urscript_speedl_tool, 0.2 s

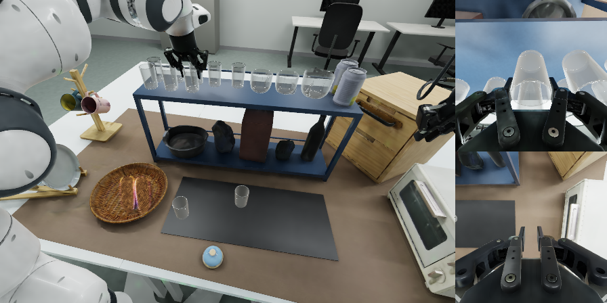R 483 296 387, 3 97 26, 99 0 -15, 22. L -122 292 716, 5 94 34, -99 0 14, 54. Camera 700, 1 68 73, 100 -2 0

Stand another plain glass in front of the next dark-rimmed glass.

speedl(in_tool([0.000, 0.000, 0.000, 0.00, 0.00, 0.00]), a=5) # right
rq_move(192) # right
speedl(in_tool([0.000, 0.000, 0.000, 0.00, 0.00, 0.00]), a=5) # left
rq_move(216) # left
